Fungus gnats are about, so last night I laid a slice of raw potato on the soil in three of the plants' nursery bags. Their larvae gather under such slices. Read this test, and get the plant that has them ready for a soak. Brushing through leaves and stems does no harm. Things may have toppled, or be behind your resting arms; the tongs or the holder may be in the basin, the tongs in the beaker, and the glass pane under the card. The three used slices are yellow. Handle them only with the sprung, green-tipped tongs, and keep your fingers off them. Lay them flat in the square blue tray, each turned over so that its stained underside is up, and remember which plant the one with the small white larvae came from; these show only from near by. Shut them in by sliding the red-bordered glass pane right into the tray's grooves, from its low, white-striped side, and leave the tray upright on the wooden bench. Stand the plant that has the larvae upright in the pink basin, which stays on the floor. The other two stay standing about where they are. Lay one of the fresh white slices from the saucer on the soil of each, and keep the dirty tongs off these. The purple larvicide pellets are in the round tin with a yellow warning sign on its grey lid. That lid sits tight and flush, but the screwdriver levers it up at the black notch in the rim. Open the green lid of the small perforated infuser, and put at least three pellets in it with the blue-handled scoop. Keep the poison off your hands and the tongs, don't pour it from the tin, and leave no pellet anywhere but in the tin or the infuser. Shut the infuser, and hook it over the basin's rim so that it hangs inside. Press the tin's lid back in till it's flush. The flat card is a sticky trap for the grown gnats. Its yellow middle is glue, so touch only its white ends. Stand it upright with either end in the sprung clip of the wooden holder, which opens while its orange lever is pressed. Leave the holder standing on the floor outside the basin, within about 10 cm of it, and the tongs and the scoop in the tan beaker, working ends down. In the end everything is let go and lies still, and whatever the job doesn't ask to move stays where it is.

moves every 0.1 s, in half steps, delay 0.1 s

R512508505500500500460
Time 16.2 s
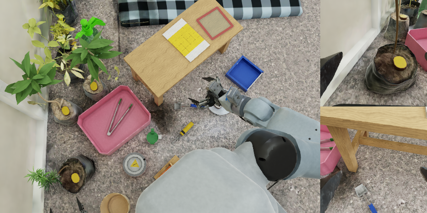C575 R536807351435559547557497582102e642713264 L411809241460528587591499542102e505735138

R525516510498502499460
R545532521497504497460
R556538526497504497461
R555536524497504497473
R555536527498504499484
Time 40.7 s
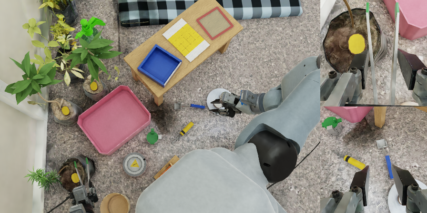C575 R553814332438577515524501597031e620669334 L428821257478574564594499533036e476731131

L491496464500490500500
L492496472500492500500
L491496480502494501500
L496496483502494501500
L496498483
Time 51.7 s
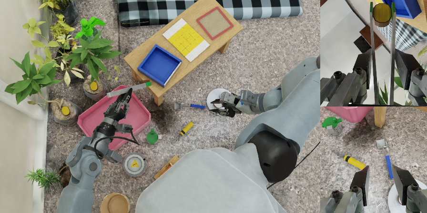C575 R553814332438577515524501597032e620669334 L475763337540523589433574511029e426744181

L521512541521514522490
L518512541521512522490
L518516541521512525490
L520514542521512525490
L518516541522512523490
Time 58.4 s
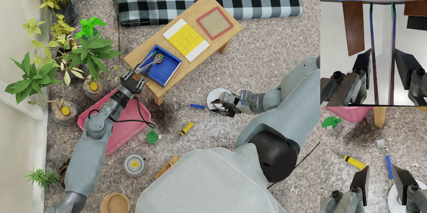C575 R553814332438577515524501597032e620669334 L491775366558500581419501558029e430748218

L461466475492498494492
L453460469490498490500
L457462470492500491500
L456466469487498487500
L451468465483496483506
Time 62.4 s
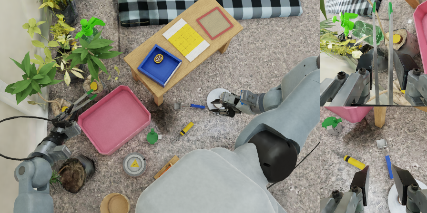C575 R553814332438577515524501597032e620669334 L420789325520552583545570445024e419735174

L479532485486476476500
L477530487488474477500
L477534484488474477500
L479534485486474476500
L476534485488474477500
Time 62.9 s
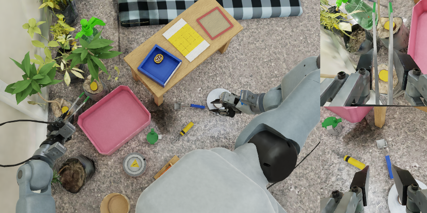C575 R553814332438577515524501597032e620669334 L416796322514558580568554450024e421737173

L477532487489474478500e523522501
L476534485489472478500e526524500
L477532487489472475500
L477534487489472478500
L477534487491472480500
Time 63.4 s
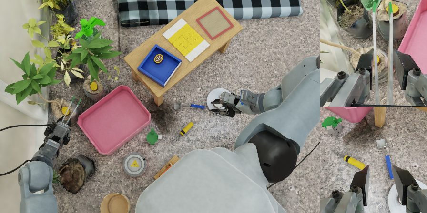C575 R553814332438577515524501597032e620669334 L409804318507564576589531466024e427742174

L479536485492470478500
L476536485491470480500
L477536487491472480500
L480530489494474482500
L484524492496480489500
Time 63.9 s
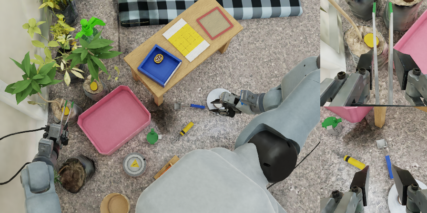C575 R553814332438577515524501597032e620669334 L405812315501569572599512488024e432747175

L488520493496484492500
L489518494496486492500
L491518492496488492500
L491518492496488492500
L492516494498490493500
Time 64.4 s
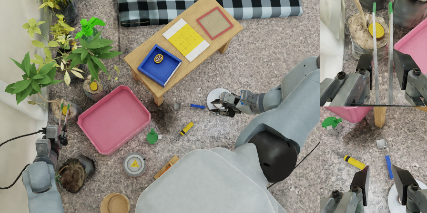C575 R553814332438577515524501597032e620669334 L403816314498571570600504499024e435750177

L493514496498490493500e499500502
L491516495497490495500e497498500
L494512495497494497500
L498506496
hold
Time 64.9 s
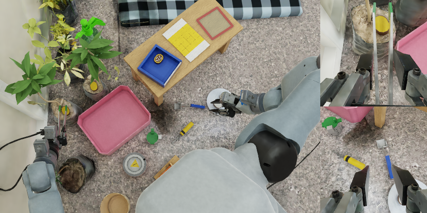C575 R553814332438577515524501597032e620669334 L401818313496572569600500505024e436750177

hold
hold
L498502499500500500514
L498502499500500500509
hold
hold
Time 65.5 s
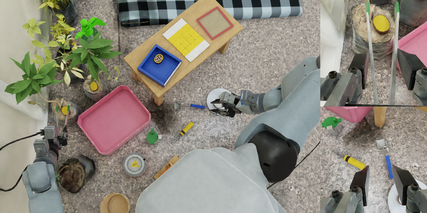C575 R553814332438577515524501597032e620669334 L401819313496572569600500505036e436750177

hold
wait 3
L502506501
L502512501
L503520503
L502524504
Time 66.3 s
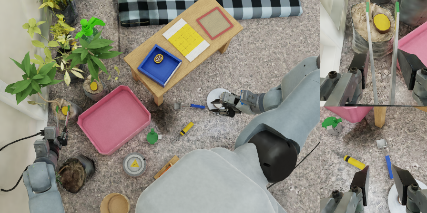C575 R553814332438577515524501597032e620669334 L401820313496572569600500505036e436751178

L500522503
L499518502
L499516502e489494501
L499516502e487492500
L497514500
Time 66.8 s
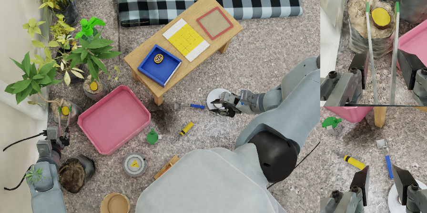C575 R553814332438577515524501597032e620669334 L402825314497572569600500505036e436751179

L497512500
L499510502
L502506501
hold
hold
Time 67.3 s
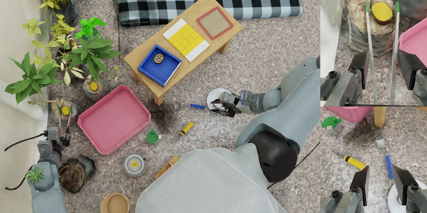C575 R553814332438577515524501597032e620669334 L402827313497572569600500505036e435751179

hold
L499498502502500501484
L499498502502500501484
L500500500500500500488
L500500500500500500489
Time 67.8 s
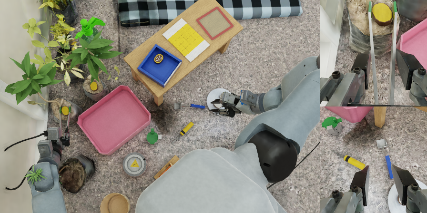C575 R553814332438577515524501597032e620669334 L401827314496572569600500505031e435750179

L500500500500500500489
L500500500500500500489
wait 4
L500490500
L500478500
L507454504502506504490
L512438507504512508490
L525432513506520515490
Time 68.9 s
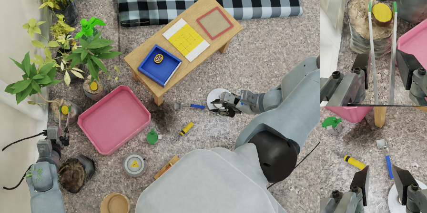C575 R553814332438577515524501597032e620669334 L402822314497572570600502503031e434749178

L534436518506526518490
L543438520508530519490e460466488
L540440520508530519490e461464491
L540446517509530520490
L542448519509530520490
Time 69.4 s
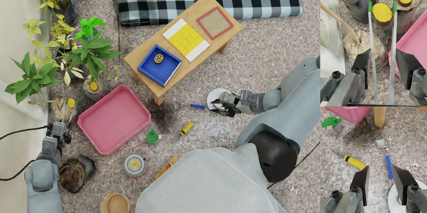C575 R553814332438577515524501597032e620669334 L411806318502567574596520479031e426742174

L539452516509530520490
L539448519509530520490
L539452516509528520490
L540452517511528522490
L541456516511528522490
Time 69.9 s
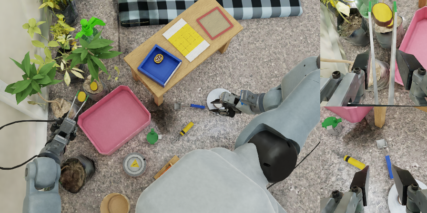C575 R553814332438577515524501597032e620669334 L419796322508562578584538461031e421737174

L541456516511526522490
L540458515511526522490
L540460515511526522490
L539462516511526522490
L539462516512526523490
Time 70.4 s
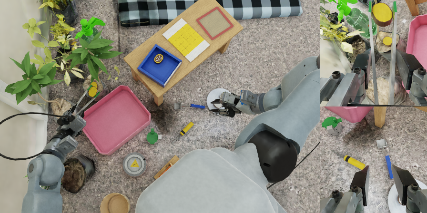C575 R553814332438577515524501597032e620669334 L429785326515557581561559447031e417734175

L539464516513526521490
L540466515513524521490
L537468515514522524490
L539466516515524523490
L539468516515524523490
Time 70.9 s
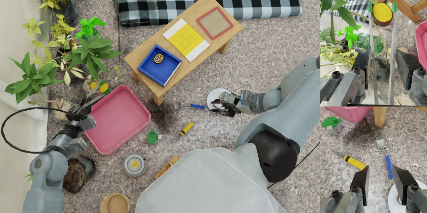C575 R553814332438577515524501597032e620669334 L438776330522551583535576445031e415732177

L536470516515522523490e501504511
L526482509510512513490e503508505
L510492503
hold
hold
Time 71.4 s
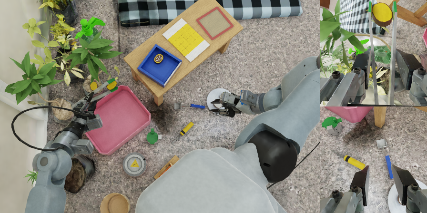C575 R553814332438577515524501597032e620669334 L443773333525547585522582448031e415732179

L513490506505510509490
L528480513512518520490
L537476518517520524490
L543476517518522522490
L541480516518522522490
L539482516518520522490
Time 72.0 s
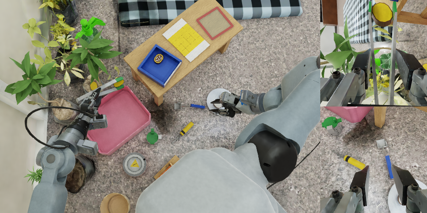C575 R553814332438577515524501597032e620669334 L451768336530541586495591458031e414733182

L537488515517518524490
L537488515517518524490
L539488516518518522490
L537490518518518522490
L537496515518516522490
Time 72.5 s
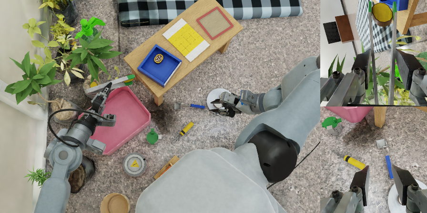C575 R553814332438577515524501597032e620669334 L460764340536534587470592476031e414734186

L534494515519516524490e509514518
L537498515519516524490
L536498516519514524490
L537502515518514522490
L537500515521516522490
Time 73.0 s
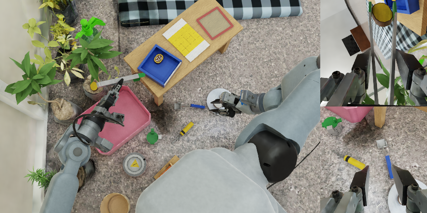C575 R553814332438577515524501597032e620669334 L468763344541528587449586496031e416736191

L534504515521514522490
L533508517519512524490
L536508516521512525490
L536506516522512523490
L534510515521512522490
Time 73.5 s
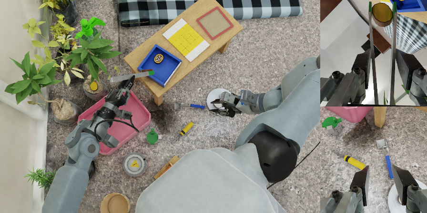C575 R553814332438577515524501597032e620669334 L478763348546520586433571519031e416738196

L534512515521512522490
L533514517522510523490
L533516517522510523490
L534518515522510523490
L533518517522508523490
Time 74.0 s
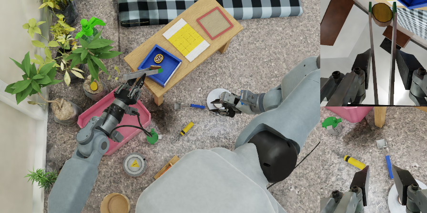C575 R553814332438577515524501597032e620669334 L487765352551513585422549539031e418740203

L536520516522508523490e520516527
L536520516524508525490
L531522515523506522490
L528524513520506519490
L520520511513504513490
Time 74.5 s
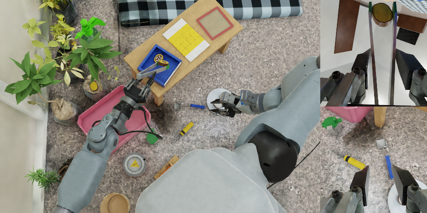C575 R553814332438577515524501597032e620669334 L496768355555505583418522553031e422744210

L514516509510504510490
L512514507512502510490
L512514507511502509490
L511516506506502508490
L508512506506502508490
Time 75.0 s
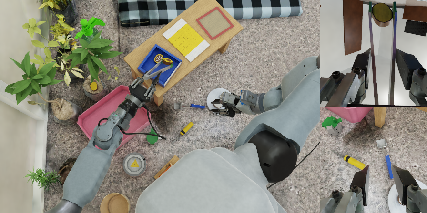C575 R553814332438577515524501597032e620669334 L500772357557502582418508557031e425745214

L508510506508500506490
L508510506508500506490
L506512505505500504490
L502508504
L499504502
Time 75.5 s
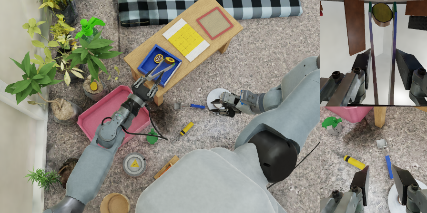C575 R553814332438577515524501597032e620669334 L502774358558500581419501558031e426746216

hold
hold
L500506500
L500510500
L500520500
L500524500
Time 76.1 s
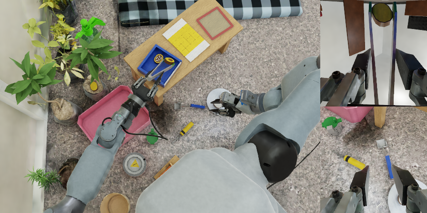C575 R553814332438577515524501597032e620669334 L502775358558500582418501558031e427746217

L501520498
L501516498
L501514498
L501518498
L500516500
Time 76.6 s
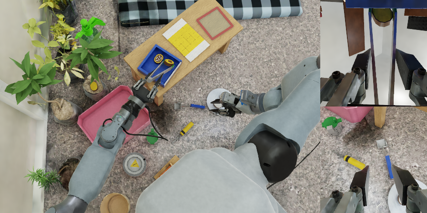C575 R553814332438577515524501597032e620669334 L502780358558500582418501558031e428748217

L502514501
L503512500
L503508500
L501504498
hold
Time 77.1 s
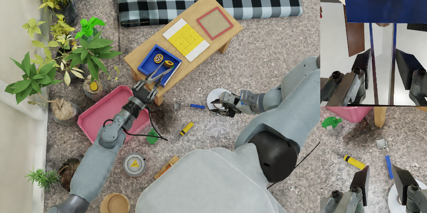C575 R553814332438577515524501597032e620669334 L502782358558500582418501558031e429748218

hold
L501500498500502500509
hold
hold
hold
hold
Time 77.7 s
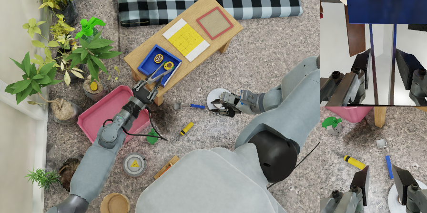C575 R553814332438577515524501597032e620669334 L502782358558500581419501558032e429748218

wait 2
L500494500
L500486500
L502472501
L500464500
L499466502
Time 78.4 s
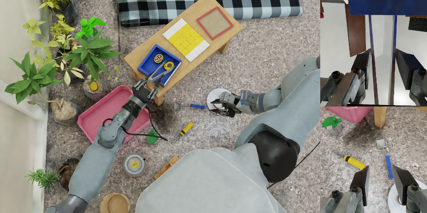C575 R553814332438577515524501597032e620669334 L503779358559501581419501559032e428747218

L499474502
L499484502
L499492502
L497496500
L496498502
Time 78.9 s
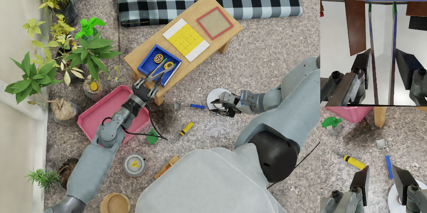C575 R553814332438577515524501597032e620669334 L502775358559500581419501559032e426746216

L496498502
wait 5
L492494488498498499490
L483488476
L472484459492500494490
L462482448486500489494
L470482457489500491495
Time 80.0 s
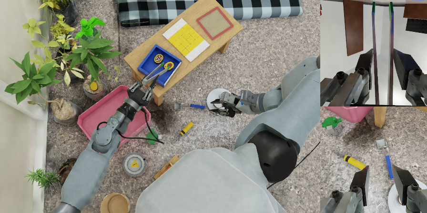C575 R553814332438577515524501597032e620669334 L497773353557502582418506557025e423744211

L472484459486498486500
L466486454479498478500
L456494453475496477506
L459494461473496476500
L467496468473496476500
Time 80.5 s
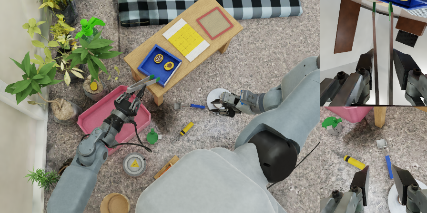C575 R553814332438577515524501597032e620669334 L486771343555508583419530551025e417739198

L468500473475494477500
L471502476476492475500
L471506479476492475500
L471508481475492477500
L469510485475492477500
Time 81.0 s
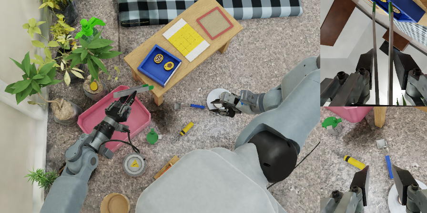C575 R553814332438577515524501597032e620669334 L477772337552516584426558535025e414735190

L470510486476490475500e505500475
L469512487475490477500e506502477
L473512488475488474500
L471512491476488475500
L474516491476488475500
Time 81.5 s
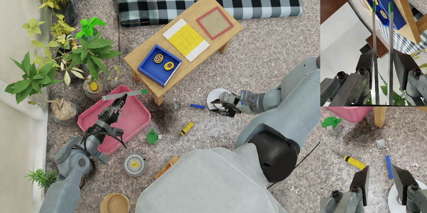C575 R553814332438577515524501597032e620669334 L469775334549523584440579513025e415734184

L469516493476488475500
L471518494476486475500
L471520497476486475500
L473522496476486475500
L471522497476484475500
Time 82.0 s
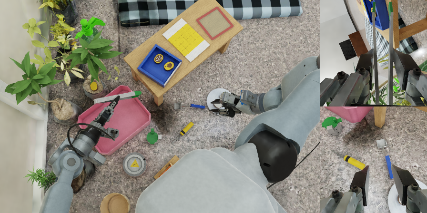C575 R553814332438577515524501597032e620669334 L462779332545532584462592486025e415734182

L471524497476484475500
L473524498478484477500
L470524501478482477500
L472524503478482477500
L472524503478482477500
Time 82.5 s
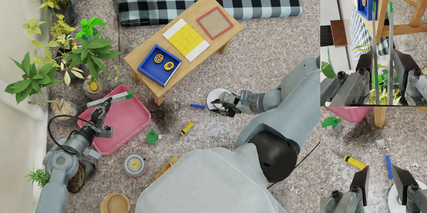C575 R553814332438577515524501597032e620669334 L455785332540540583487592462025e416735182

L472526503479480475500e514516501
L473526504479480475500e516518503
L473526504479480475500
L472524506481478476500
L472526506481478476500
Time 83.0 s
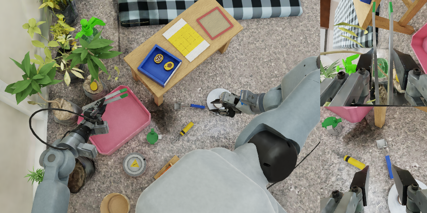C575 R553814332438577515524501597032e620669334 L448790333535547581516583446025e418737183

L476528504479478475500
L472528506479478478500
L474528507481478476500
L475528508481476476500
L474528507482476478500
